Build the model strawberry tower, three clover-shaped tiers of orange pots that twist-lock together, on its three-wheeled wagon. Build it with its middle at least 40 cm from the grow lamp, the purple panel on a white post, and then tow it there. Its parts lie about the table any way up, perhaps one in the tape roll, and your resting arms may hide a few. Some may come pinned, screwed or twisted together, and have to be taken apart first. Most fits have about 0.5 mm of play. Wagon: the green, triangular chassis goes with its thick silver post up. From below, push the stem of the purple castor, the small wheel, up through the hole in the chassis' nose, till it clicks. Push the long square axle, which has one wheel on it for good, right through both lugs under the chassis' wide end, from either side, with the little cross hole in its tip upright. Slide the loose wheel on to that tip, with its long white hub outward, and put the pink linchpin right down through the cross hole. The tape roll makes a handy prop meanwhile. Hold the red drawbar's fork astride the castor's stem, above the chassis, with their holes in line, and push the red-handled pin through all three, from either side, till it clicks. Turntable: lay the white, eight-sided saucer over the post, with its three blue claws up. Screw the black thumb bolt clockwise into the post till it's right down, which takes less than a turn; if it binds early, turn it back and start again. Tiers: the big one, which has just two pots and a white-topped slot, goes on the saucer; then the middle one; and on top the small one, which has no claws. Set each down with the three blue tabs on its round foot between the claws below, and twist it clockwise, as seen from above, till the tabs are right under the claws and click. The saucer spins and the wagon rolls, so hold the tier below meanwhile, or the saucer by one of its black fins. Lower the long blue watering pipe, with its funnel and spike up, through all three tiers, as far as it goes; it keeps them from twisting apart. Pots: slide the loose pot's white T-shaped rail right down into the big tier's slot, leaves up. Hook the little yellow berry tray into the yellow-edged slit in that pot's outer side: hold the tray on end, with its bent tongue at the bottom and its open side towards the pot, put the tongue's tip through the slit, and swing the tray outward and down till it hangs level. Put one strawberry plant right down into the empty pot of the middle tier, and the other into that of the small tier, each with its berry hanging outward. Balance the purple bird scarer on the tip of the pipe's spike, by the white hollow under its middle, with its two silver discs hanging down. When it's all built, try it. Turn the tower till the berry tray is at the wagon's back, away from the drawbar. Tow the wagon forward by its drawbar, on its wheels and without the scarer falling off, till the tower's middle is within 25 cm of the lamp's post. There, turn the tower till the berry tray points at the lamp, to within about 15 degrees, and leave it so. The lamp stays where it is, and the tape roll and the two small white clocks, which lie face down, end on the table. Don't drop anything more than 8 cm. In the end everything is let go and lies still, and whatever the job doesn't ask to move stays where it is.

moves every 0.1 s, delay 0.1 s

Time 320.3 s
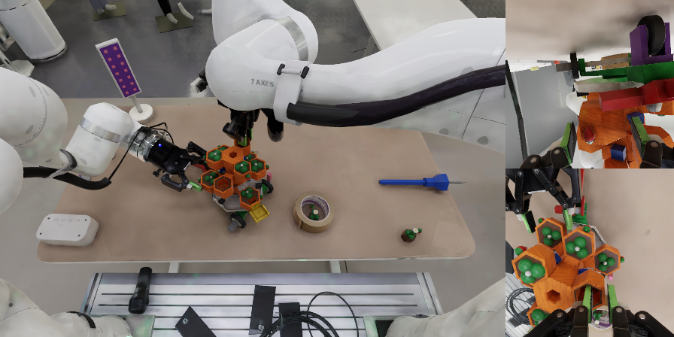C555 R492620362498600498551502586021e578551279 L464649351586525456545499589069e404550291

R508464523501504499500 L467462515505507503460
R527484530501507498500 L482447509508509504460
R544498527501509498500 L490442503509509504467
R556504521501511499500 L497442498510510504476
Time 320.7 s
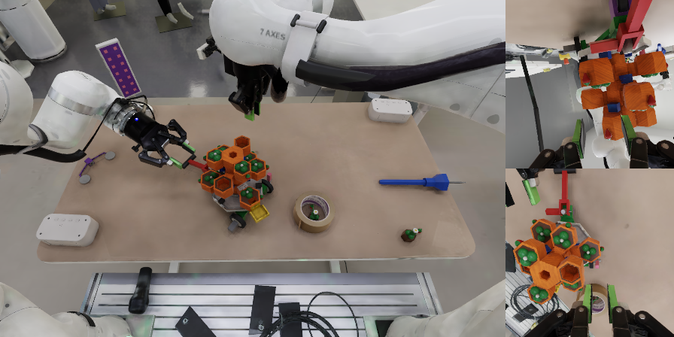C555 R503611372501600499560500580021e580551280 L455629355580533450555491583038e399548287

R556501516502512499500 L499443499510511505486
R553501512502513499500 L505447498511512505495
R554502515502513499500 L512448496512512506500
R555501513501514500500 L529460491512512506500
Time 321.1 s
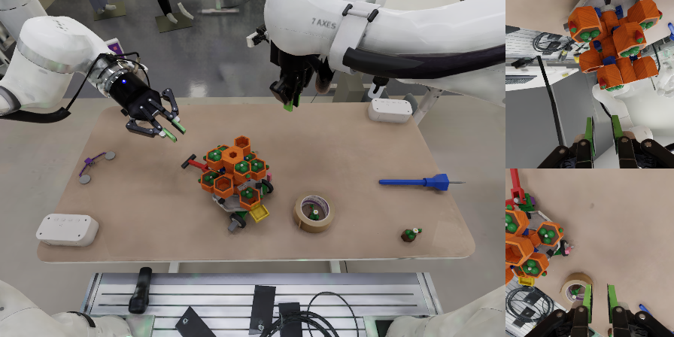C555 R527611378502600501574497567021e588548275 L457606354569546444569481570024e397546279

R555499510500515500500 L540472488513513506500
R554497505500514500500 L549490487513513505500
R554497502500514501500 L550497488514512505500
R555495497500514501500 L548501488514512505500
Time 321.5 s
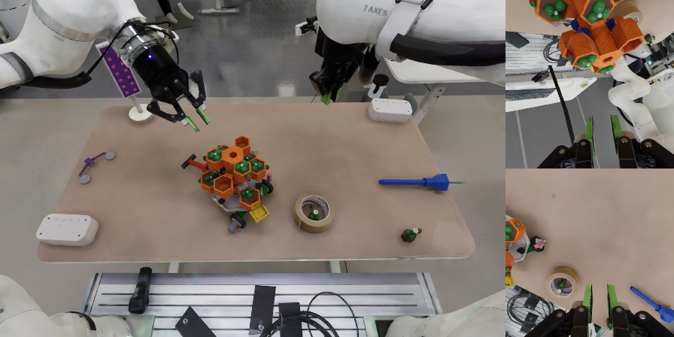C555 R550610380503600501587497549021e594545269 L476599348555560443582474552024e400545276

R556494494500513502500 L549501487514513506500
R555493488500512502500 L550501488514513506500
R554492485500512503500 L550502490515513506500
R554492482500511503500 L550501490515513505500
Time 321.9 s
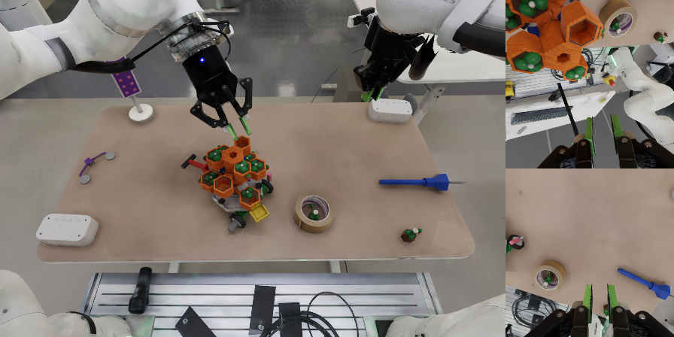C555 R574607376501600500595499532021e601544259 L497600341540575447592472528024e407546277

R554491481499509503500 L550500489515513505500
R551495479499506502500 L550500490514513506500
R548497479500504501500 L550500490515513506500
R538505478 L551502490515513505500
